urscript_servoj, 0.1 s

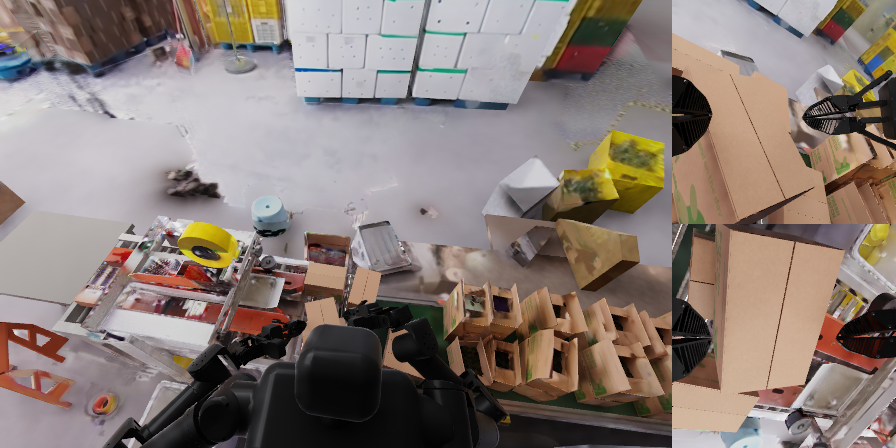R joints -9 -36 33 -142 39 31 76, 340 -18 433, 26 61 -75, 83 26 50, 0. L joints 54 51 16 -147 -11 5 -25, 296 143 429, 59 -67 -46, -76 -25 -61, 0. Camera -78 -1 1472, 63 4 -78, 8 -100 1
servoj([-0.1593, -0.6337, 0.5842, -2.4738, 0.6727, 0.5383, 1.3189]) # right
rq_move(255) # right
servoj([0.9491, 0.8870, 0.2790, -2.5646, -0.1890, 0.0794, -0.4311]) # left
rq_move(255) # left

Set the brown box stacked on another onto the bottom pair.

servoj([-0.1596, -0.6334, 0.5838, -2.4724, 0.6700, 0.5378, 1.3198]) # right
servoj([0.9490, 0.8877, 0.2766, -2.5601, -0.1933, 0.0778, -0.4293]) # left
